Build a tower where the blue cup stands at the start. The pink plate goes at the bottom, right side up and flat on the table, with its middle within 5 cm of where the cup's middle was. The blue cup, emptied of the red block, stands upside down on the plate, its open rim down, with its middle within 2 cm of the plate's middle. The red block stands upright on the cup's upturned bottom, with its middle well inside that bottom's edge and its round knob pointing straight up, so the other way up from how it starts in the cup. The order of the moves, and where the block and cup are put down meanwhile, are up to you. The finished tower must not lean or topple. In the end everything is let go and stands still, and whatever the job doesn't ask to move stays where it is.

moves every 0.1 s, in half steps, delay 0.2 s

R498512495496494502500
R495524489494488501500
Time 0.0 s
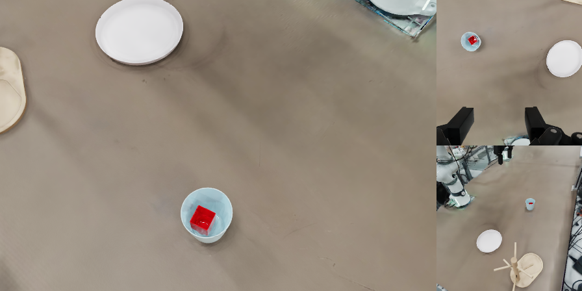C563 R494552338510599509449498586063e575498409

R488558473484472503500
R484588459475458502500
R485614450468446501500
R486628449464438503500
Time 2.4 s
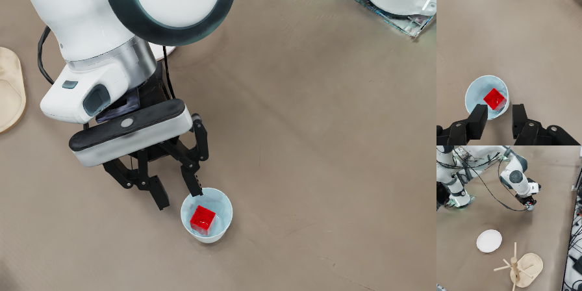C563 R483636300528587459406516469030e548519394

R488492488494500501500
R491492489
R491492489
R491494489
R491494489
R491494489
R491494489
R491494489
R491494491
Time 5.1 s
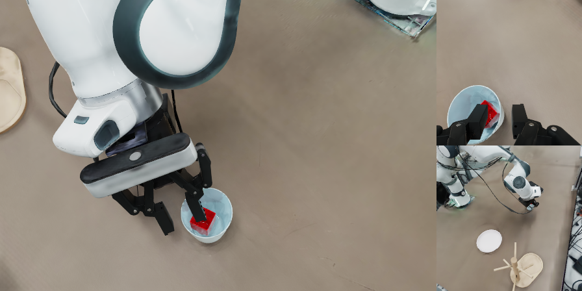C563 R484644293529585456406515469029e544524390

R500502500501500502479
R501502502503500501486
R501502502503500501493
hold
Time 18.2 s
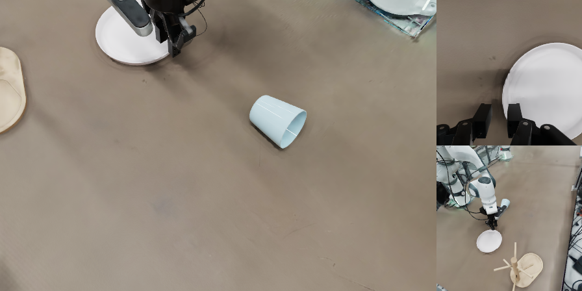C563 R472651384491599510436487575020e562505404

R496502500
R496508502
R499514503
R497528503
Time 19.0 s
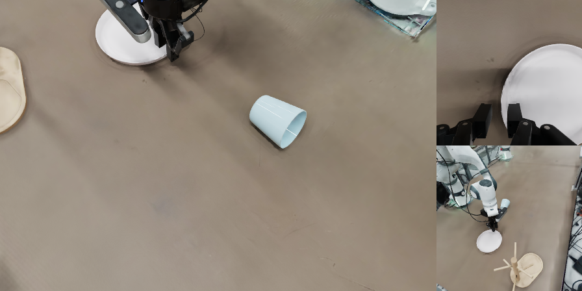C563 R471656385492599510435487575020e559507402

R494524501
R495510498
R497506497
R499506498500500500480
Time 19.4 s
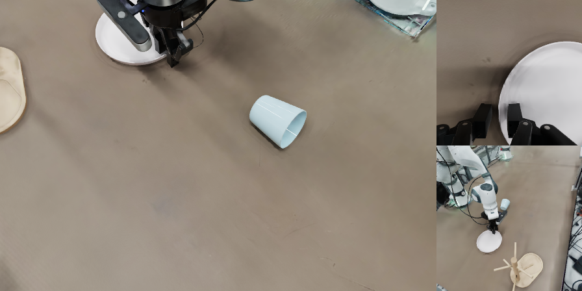C563 R470660386492599510435487575020e556510399

R499506498500500500480
R500504500500500500483
R503498501500500500490
R505500502500500500495
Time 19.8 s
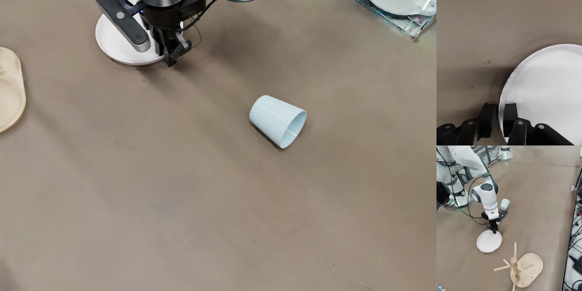C563 R470660385491599510435487575010e556510399

R505500502500500500495
R505500502500500500495
R505500502
R505500502
R505500502
R505500502
R505500502
R505500502
R505500502
R505500502
R505500502
R505500502
R505500502
R505500502
R503490503503500503495
R503482503508500508495
R504460500520500515495
R507438495528500525495
R528434449524494524496
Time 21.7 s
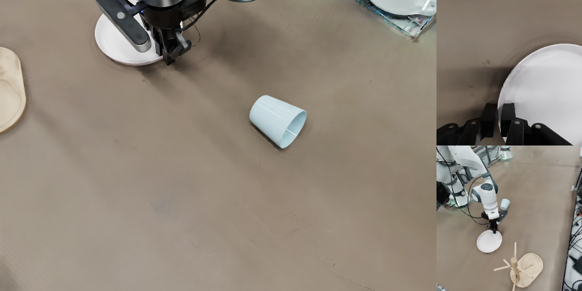C563 R469660386490599512434484574005e557509399

R549440408518486521500
R570456371507478512500
R579468358505474507500
R580474353503472503498
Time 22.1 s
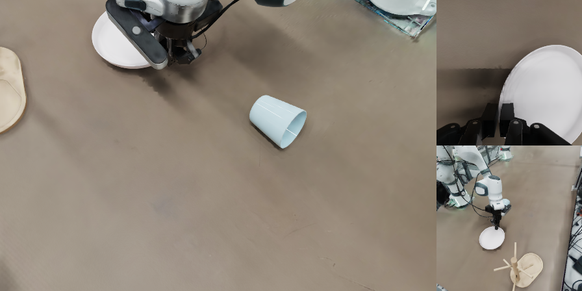C563 R472654377478595522432469566002e565508393

R580476353503470503498
R576476351503470503498
R573474348503470503498
R567474346505470502498
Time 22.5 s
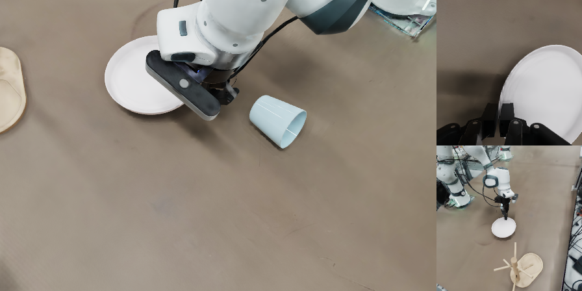C563 R485653353473595517422468553002e572507389

R564476343506470504498
R560480343506470504498
R557486342507468506498
R556490340507466506498
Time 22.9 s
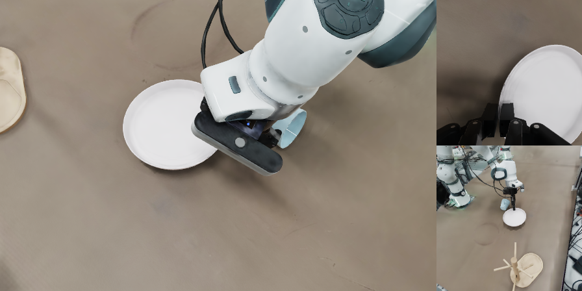C563 R499651328471595511413469538002e577508386

R554492336507464506498
R543504359507470506498
R530516384509476505498
R510530428507486501498
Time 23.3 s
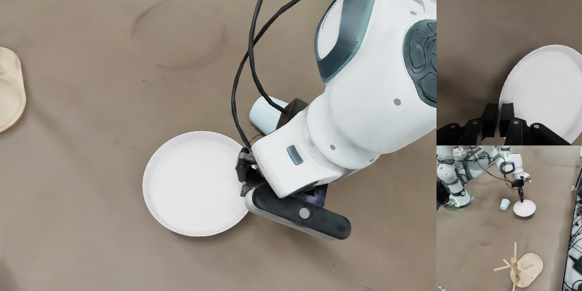C563 R511650304469595504408469522002e580511380

R494540461507492497498
R486534482505498491498
R483524490502500486498
R484510489501500488498
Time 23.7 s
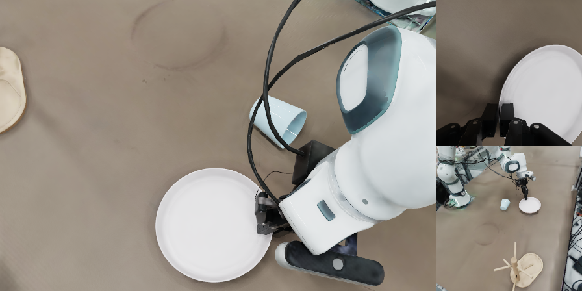C563 R516655294469595503406469514002e580516373

R488500488500500491498
R496500491501500493514
R501504493502500495513
R502504495503500497511
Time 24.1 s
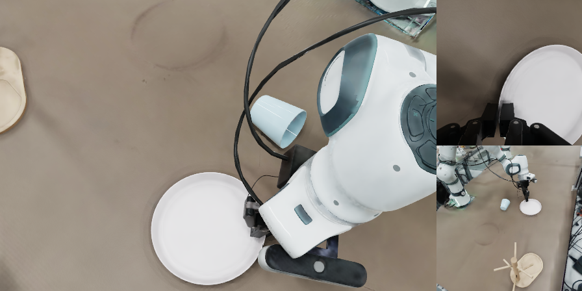C563 R514657293474596502405474514003e577518373

R500500496
R499498494
R499496494
R498496495
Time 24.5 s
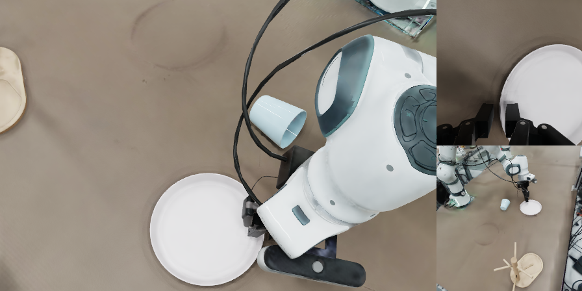C563 R514658293475597502404475514015e576518373

R498496495
R498496495
R498496495
R498496495
R498496495
R498498496
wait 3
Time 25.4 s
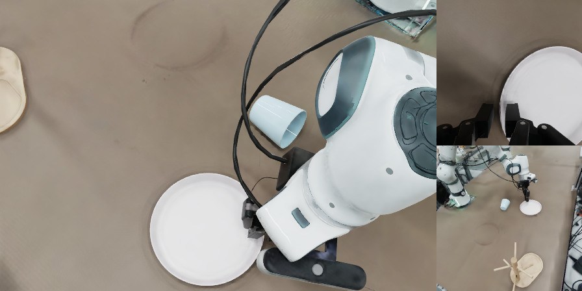C563 R514658292475597503404475514015e576518372

hold
hold
hold
hold
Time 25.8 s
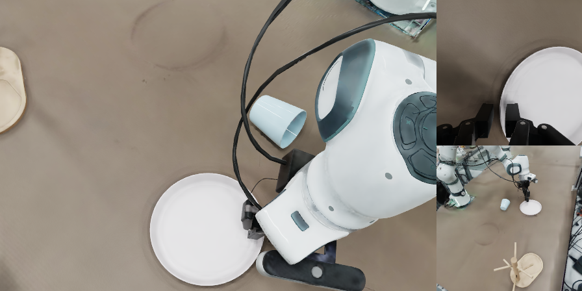C563 R514658292475597503404475514015e576519372

R502488499
R504478500
R511442500
R518410501
R517390528493488494500
R514382557486476489500
R510404598479462481500
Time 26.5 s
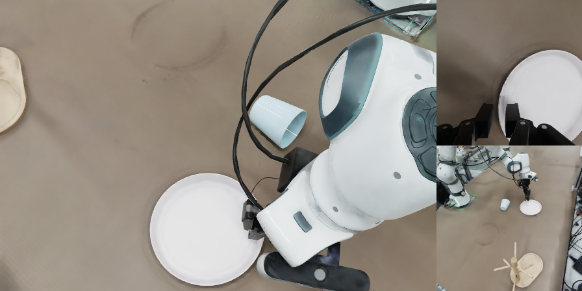C563 R514652291475597503404475513015e576516375

R506426627472452477500
R505452609475462483500
R508468602477466488500
R515476588477466488500
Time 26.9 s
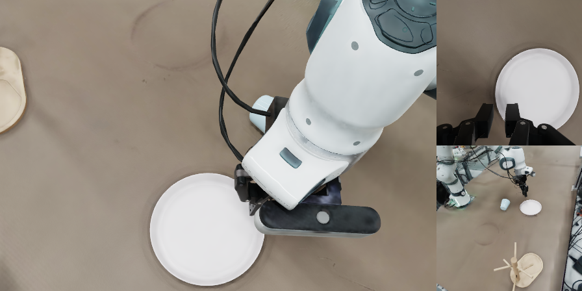C563 R514641297485599493401485500015e575507387

R516482587475462487500
R507484595473458488500
R495484607471456489500
R494484614473456488500
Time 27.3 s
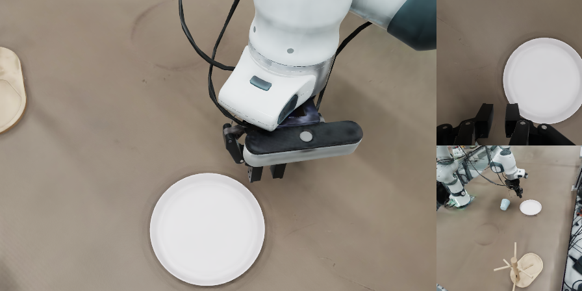C563 R514638310498598481402495483015e574502398

R498484619474454485500
R500484618473452483500
R501490616473452483512
R498496615473454483512
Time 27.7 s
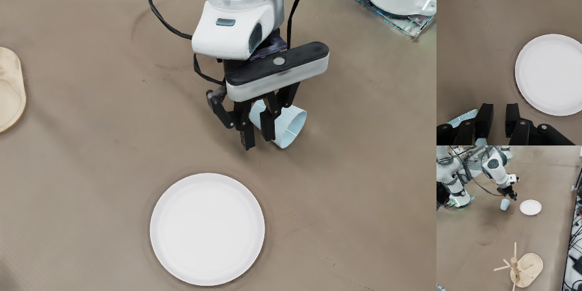C563 R512637326516593467409501458015e573499407

R498506604475458483528
R495514592478462484521
R494526570481468487528
R496536554486474489522
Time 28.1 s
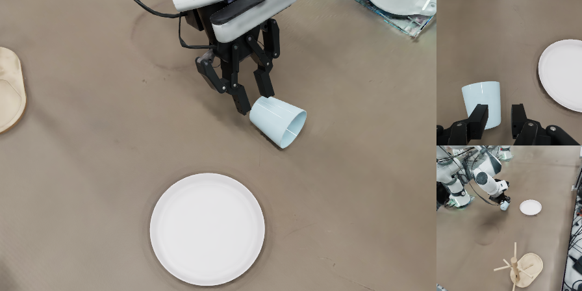C563 R512636342534585460422502437032e569499412

R504554533492480492521
R512566517495486493515
R514560507498492496508
R513548501
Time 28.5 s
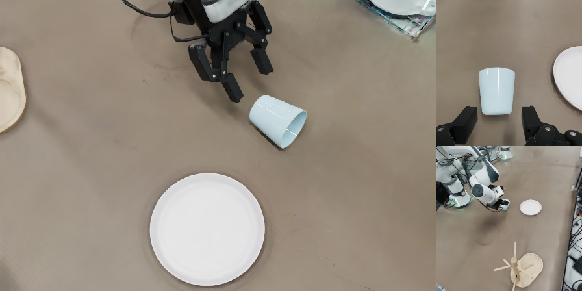C563 R513640349544579458432500427059e563502412

R505530502
R497518503
R494512507
R492510508
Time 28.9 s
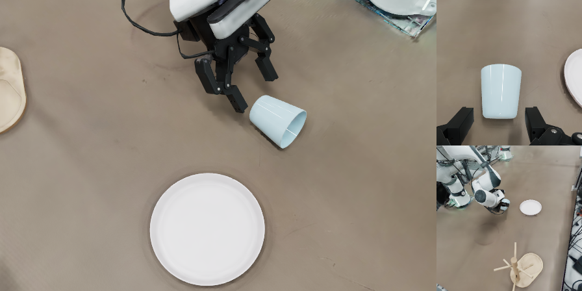C563 R515646349548577459434500425064e559504410

R493510510
R494510511
R496512511
R496512511
R496512511
R496512511
R496512511
R498510510
R500508509
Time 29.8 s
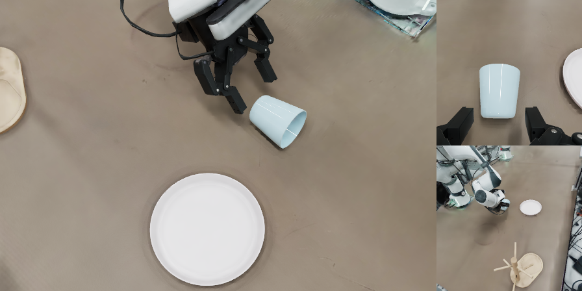C563 R515646348547578459434500425064e558505409

R501504508
R502502505
R502500505
R502500505
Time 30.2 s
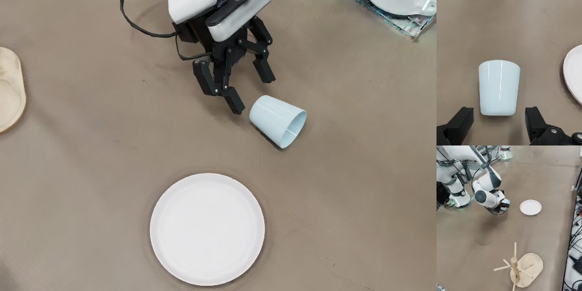C563 R514647349547578459434500425064e558505409

R506508504
R511514500
R519530494
R528542485
R531546480
R530544478
R522534481
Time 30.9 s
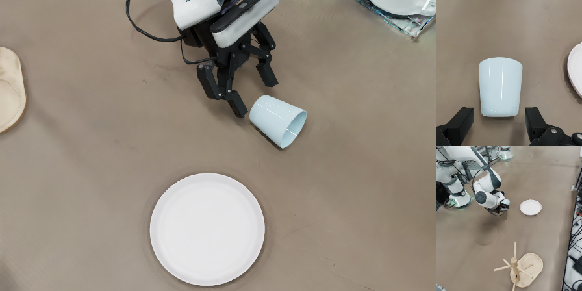C563 R516651349546578459433501426064e557506408

R516522486
R508512492
R504504494
R499496498498500501460
